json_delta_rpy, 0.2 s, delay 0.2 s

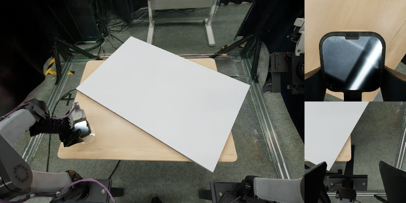R 274 -353 322, 47 1 -88, 0 -100 -2, 87. L 225 366 58, 25 -51 -82, -88 -48 3, 74. Camera 1 -2 724, 50 6 -86, 2 -100 -5

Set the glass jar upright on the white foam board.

{"left": {"position": {"x": 0.0, "y": 0.6, "z": 17.4}, "rotation": {"roll": 0.1, "pitch": 0.0, "yaw": 0.0}, "grip": 0.71}}
